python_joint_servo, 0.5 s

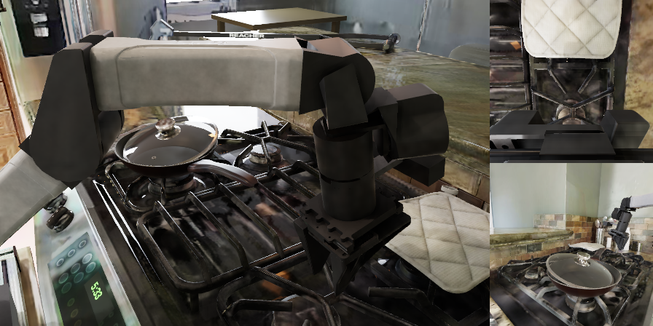R joints -30 139 139 -77 -8 -29, 417 -237 95, 25 1 -97, 0 -100 -1, 38. Camera 136 -523 445, 45 77 -45, 86 -50 0
arm.servo_j([-0.521, 2.426, 2.418, -1.348, -0.135, -0.508])
arm.gripper.move(0.038)

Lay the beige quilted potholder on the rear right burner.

arm.servo_j([-0.521, 2.434, 2.427, -1.345, -0.135, -0.498])
arm.gripper.move(0.039)
